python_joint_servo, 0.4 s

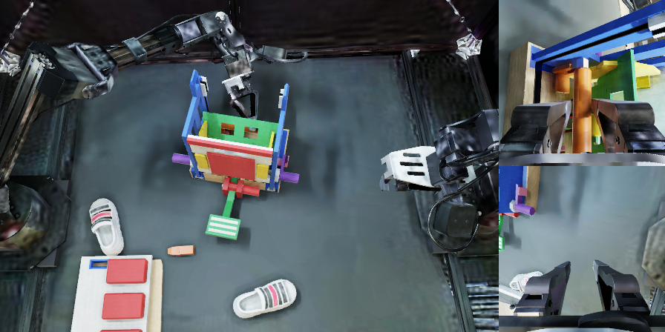R joints 0 -44 49 0 67 -92, 2 -273 183, 0 29 -96, 4 -96 -29, 29. L joints 40 49 -32 -55 93 43, 176 -27 100, -78 -33 -53, -59 13 79, 19. Camera -231 -17 837, 39 0 -92, -3 -100 -1
right.servo_j([-0.003, -0.771, 0.849, -0.006, 1.173, -1.597])
right.gripper.move(0.029)
left.servo_j([0.698, 0.860, -0.562, -0.964, 1.624, 0.746])
left.gripper.move(0.019)

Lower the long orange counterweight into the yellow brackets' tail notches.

right.gripper.move(0.030)
left.servo_j([0.685, 0.889, -0.544, -0.962, 1.612, 0.755])
left.gripper.move(0.000)
